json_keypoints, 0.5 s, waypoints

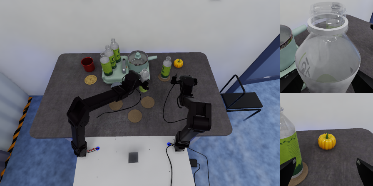R 440 -381 167, 96 -17 -23, -18 -98 0, 87. L 408 -107 203, 70 -62 -34, -66 -75 0, 60. Camera -198 -42 977, 53 -3 -85, -5 -100 0
{"right": {"points": [325.0, -360.5, 194.1, 449.4, -328.5, 166.7, 430.6, -433.7, 166.8]}, "left": {"points": [323.5, -32.1, 243.7, 381.6, -136.6, 202.5, 434.4, -76.8, 202.6]}}

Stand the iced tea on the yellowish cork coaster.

{"right": {"points": [325.1, -360.5, 194.1, 449.6, -328.1, 166.6, 430.6, -434.2, 166.9]}, "left": {"points": [331.8, 82.6, 301.0, 415.2, -2.5, 261.1, 449.6, 63.9, 261.4]}}
